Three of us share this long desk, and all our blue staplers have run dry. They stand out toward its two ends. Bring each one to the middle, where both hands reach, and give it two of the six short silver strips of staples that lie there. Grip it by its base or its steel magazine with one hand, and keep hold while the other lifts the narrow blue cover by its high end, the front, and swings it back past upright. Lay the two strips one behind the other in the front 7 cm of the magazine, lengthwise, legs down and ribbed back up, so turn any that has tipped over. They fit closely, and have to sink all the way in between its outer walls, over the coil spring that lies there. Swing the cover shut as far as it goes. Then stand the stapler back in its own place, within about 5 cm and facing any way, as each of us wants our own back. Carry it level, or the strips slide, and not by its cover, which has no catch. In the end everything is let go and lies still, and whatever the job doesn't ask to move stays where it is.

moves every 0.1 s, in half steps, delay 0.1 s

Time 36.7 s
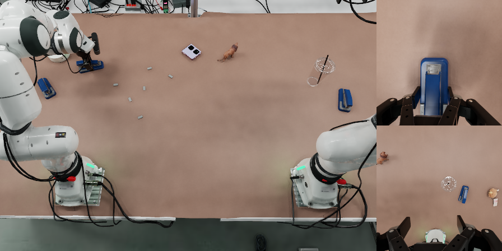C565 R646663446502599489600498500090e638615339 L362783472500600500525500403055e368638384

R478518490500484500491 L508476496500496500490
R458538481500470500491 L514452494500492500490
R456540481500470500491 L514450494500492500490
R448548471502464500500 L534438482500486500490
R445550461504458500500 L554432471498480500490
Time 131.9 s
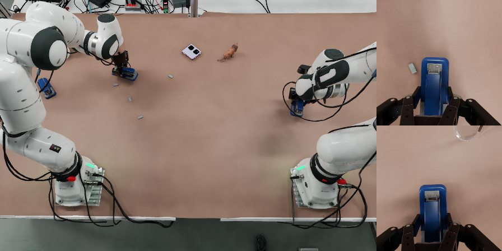C565 R631772404502600500597498474055e636614335 L411773453498600498527503596054e389628370

R416488519 L434484533504472494490
R404492521 L425486537504470496490
R420494519 L440486535504476496490
R414498519496502504490 L439486537504474496490
R412502519494504504490 L437488543504472496490
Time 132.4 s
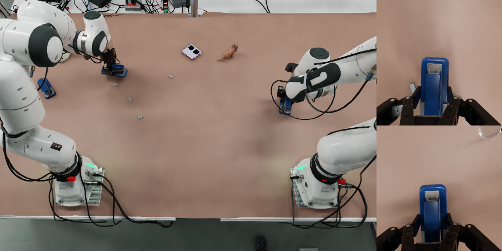C565 R617770406502600503597499474055e633614335 L397773457498600498513502599054e385628371

R400506519494504504490 L427488549504468496490
R416508517494504504490 L443490545504476496490
R412510517494502504490 L437494547504474496490
R408510517492502502490 L433496549502472496490
R398508519492504502490 L423498553502470496490
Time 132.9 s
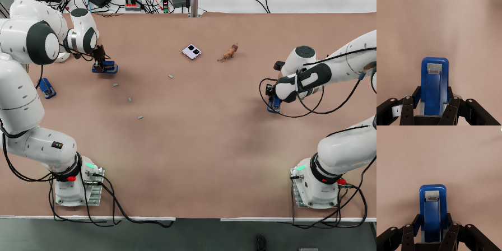C565 R604769409501600503596500473055e630615338 L384772461498600499498501600054e382628372

R416508517494502502490 L439498547502476496490
R414508517494502502490 L441502549502478496490
R412508517 L441504547502476496490
R402508519 L435506551502476496490
R420508517 L449504545502480498490
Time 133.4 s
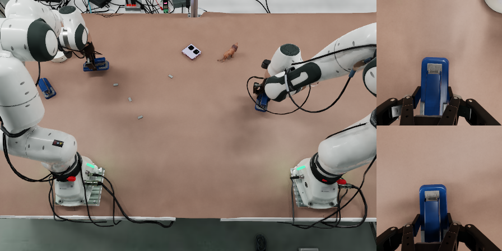C565 R589769411500600503596501472055e627617342 L371772465499600499484501599054e379630376

R416508517494500498490 L457514543502486498490
R412510519494500498490 L469524538502490498490
R400508521 L471532536502492496490
R416508517 L476526534502494496490
R414510517 L482520534504496496490
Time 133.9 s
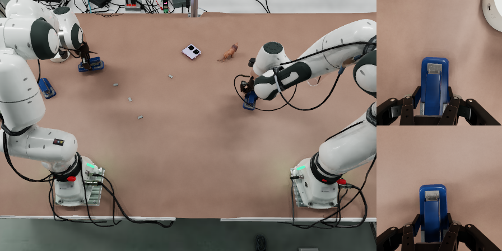C565 R574769413500600503596501472055e622619348 L363777467499600498477502597054e377634380

R412510517 L490514534506498498490
R400508519 L496512532506500496490
R418508517 L500506530506500496490
R412508517 L500504530506500496490
R410510517 L500504530506500496490
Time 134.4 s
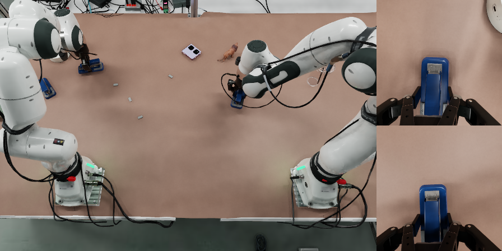C565 R560770415500600503596501472055e617622353 L362780468499600497475503597054e377636382

R400508519 L500504532506500496490
R416508515 L500502530508500496490
R412508517 L500502530508500496490
R410510517 L500502530506502496490
R400508519 L500502528506502496490
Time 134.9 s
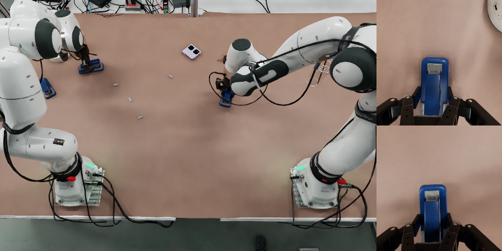C565 R545770417500600503596501472055e612626357 L362781468499600497475502597054e377637383

R418508517494502500490 L500502528506502496490
R414510517 L500500528506502496490
R410510519 L500500530506502496490
R400510521 L500500530506502496490
R416508517 L500500530506502496490
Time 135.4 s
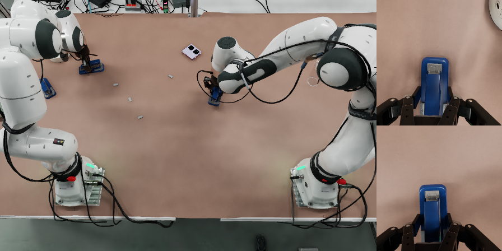C565 R531770419499600502596501471055e606631361 L362782468499600497475502597054e377637383

R412514517 L498502524506500498490
R410518519 L496504516
R412520519 L494504508
R416536519 L496504504
R424554517 L496504502
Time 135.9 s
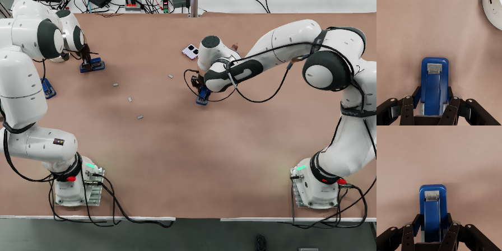C565 R516771421499600502596501471055e599638365 L362782471500600500475500597054e377638384

R446556515 L496504502500500500526
R466552512 L496504500500500500526
R480538512 L496502500500500500526
R488524512 L496500500500500500520
R490514512 L496476498500500500507
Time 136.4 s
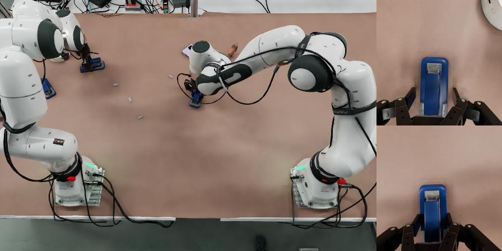C565 R510780422500600501596500471055e593646369 L362782472500600500475500597076e377638384

R488510510 L496450498
R488510508 L496428494
R488512506 L498410488
R488514506 L498400482
R486514506 L500400478
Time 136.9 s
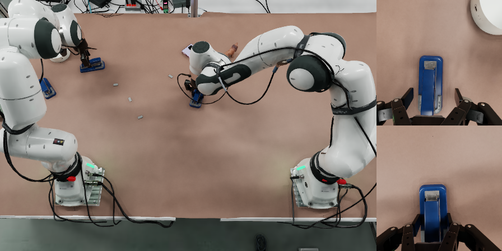C565 R510781422500600501596500471055e592647369 L362774474501600502474499597080e377636382

R486514508 L514426466496518502500
R486514508 L525454456496536504500
R486512508500502500525 L535478443496548504500
R486510508500502500525 L543492437496554504500
R484506508500502502525 L545492437496556504500
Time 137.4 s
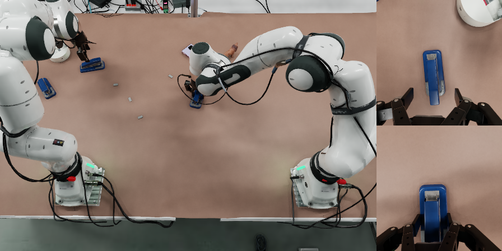C565 R510782422501600501596500471057e592647369 L366764473503600501490499600080e377630375

R484502508498502502521 L545490439498556504500
R488474506498502502508 L543486441500556504500
R492448504 L543484441500556502500
R492428488486500502466 L541484441500556502500
R496414468474500504465 L541484441500556502500
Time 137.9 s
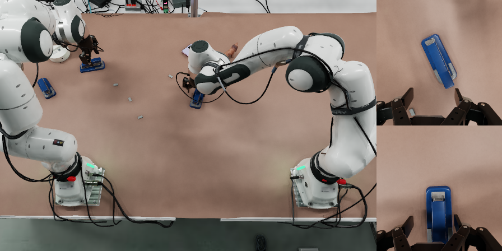C565 R508779424499600502596501470080e592647369 L376764466504600499525500597080e378627372

R491426446458500511465 L539484441500558504500
R489444436448498515481 L539486443500558504500
R487466432442498519500 L539486443500558504500
R483478432440498521500 L537486443500556504500
R479488448454498517500 L523488454500540504500
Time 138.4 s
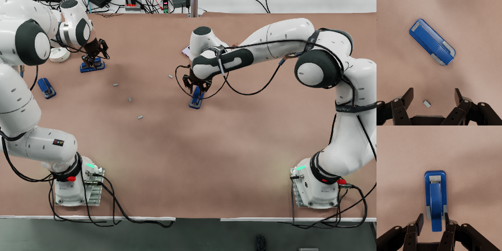C565 R507768416495598480595499469045e597644370 L385763460505600497558499581080e378624368

R478496468470498514500 L519488456500536504500
R476500478480496510500 L515488458500536504500
R478498480484496510500 L517488458500536504500
R480494482486496508500 L511488462500526504500
R482492484486498508500 L507488464500522506500
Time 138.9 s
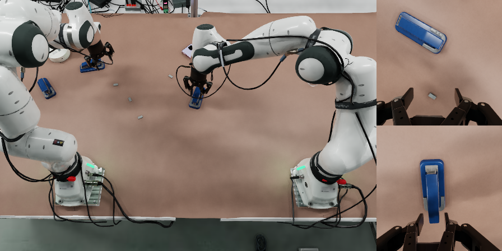C565 R506767412492595469595498469045e599646374 L391762456505600496575499566080e379623365

R486494492490498506500 L506490466500522506500
R492498496494500506500 L506490466500522506500
R496500500 L508490466500522504500
L507490464500522504500
L506490466500520504500
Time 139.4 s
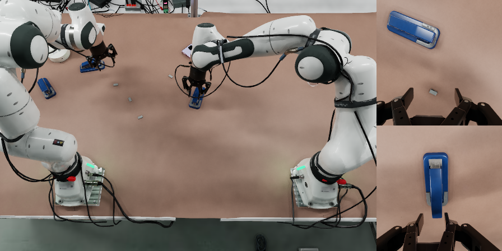C565 R505767411489593464595500470045e599647375 L393762454505600495582499557080e379623364

L502490468500514506500
L498490472500510506500
L494490474500506506500
L492490476500504506500
L492490476500504506500
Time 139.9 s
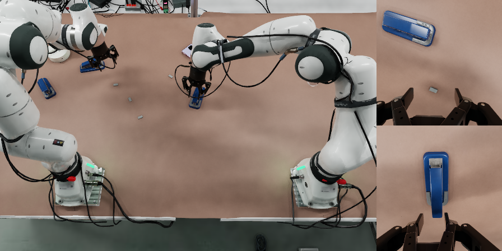C565 R504766411488593464595500470045e599648375 L395762453505600495586498552080e379622364

L492490476500504506500
L494490478
L498492484
L500496490
hold
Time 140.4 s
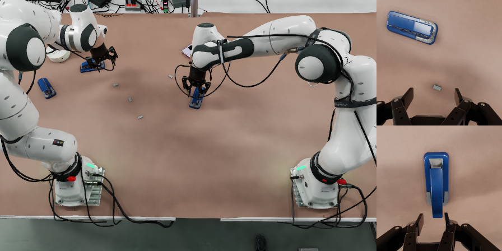C565 R504766411488593464595501470045e599648375 L394760450503600495587500549080e379621361

hold
L500504504
L500504506
L500504506
L500504506
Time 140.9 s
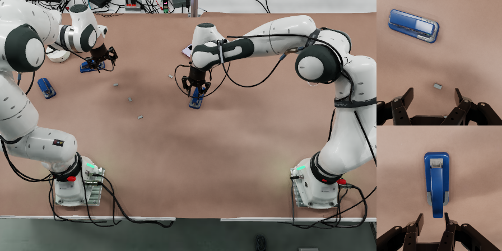C565 R504767411488593464595501470045e599648375 L394760450502600495586501550080e379620360

R504502498 L500504506
R504500500 L500504506
L500504506
L500504506
L500504506
L500504506
L500502506
L500500504
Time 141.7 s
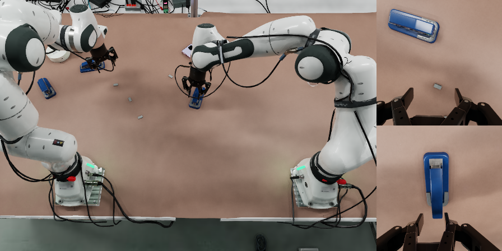C565 R504767411488593464595501470045e599648375 L394760450502600495586501550080e379621361

hold
hold
hold
L512498490500516500500
L528498480498534498500
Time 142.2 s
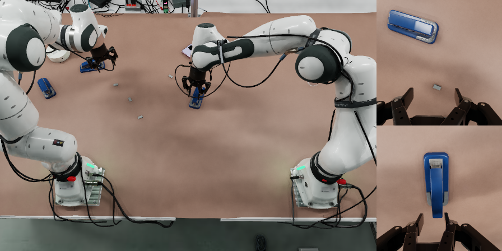C565 R504766411488593465595501470045e599647375 L394760450502600495587501550080e379621361

L542496471498548498500
L547496461496554498500
L547496455494558498500
L545494451494558498500
L543492449494558498500
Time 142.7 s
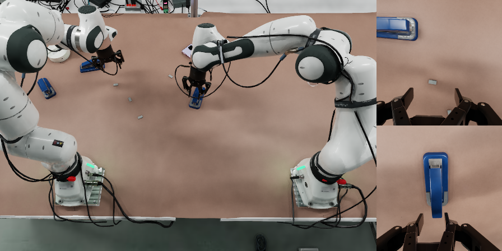C565 R504767411488593465595500470045e599647375 L402761448501600493597501524080e381621361

L541492447494558498500
L539490445492560498500
L539488445492560500500
L537486445492560500500
L537486447494558500500
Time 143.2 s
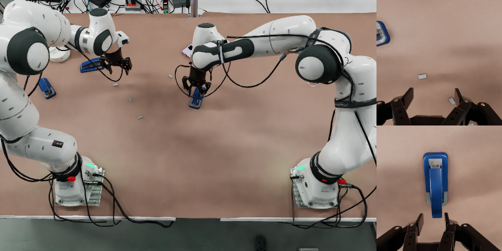C565 R504767411488593465595500470045e599647375 L411762442498599490599501489080e383621360

L537484447492558502500
L537484447492558502500
L537486447492558502500
L537486449492560502500
L537486451492560504500
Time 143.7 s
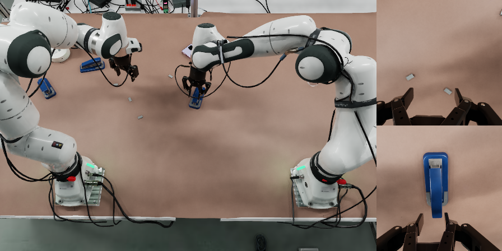C565 R504767411488593465595500470045e599647375 L420762435493599487589501455080e385621359

L535486453492560504500
L537488453492558504500
L537488455492558504500
L537488457492558506500
L537490459492558508500
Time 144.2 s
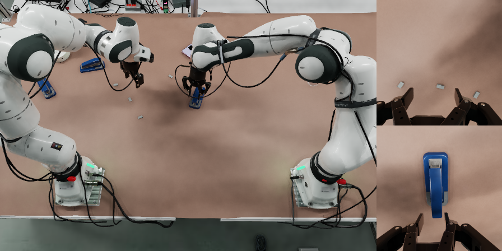C565 R504767411488593465595500470045e599647375 L429762429485598488568501426080e388621358

L539492461492558508500
L539494461492558508500
L541498463492558508500
L542500465492558510500
L542502465492558510500
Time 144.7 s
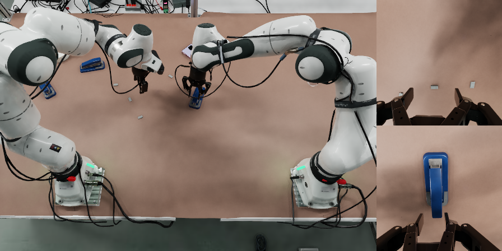C565 R504767411488593465595500470045e599647375 L437761422476597493538502408080e391621357

L542504465492558510500
L542506465492558512500
L542506465492558512500
L542504465494558512500
L544504467494558512500
